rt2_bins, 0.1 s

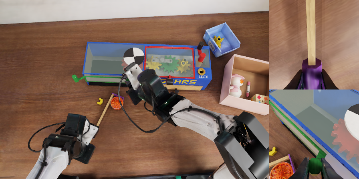R 365 38 125, 63 53 -58, 64 -77 -1, 16. L 136 217 29, 6 -2 -100, -44 -90 0, 20. Camera 28 23 885, 37 -1 -93, -5 -100 -1

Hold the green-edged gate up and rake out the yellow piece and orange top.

0 128 128 128 128 128 128 227 134 128 129 128 128 128 235
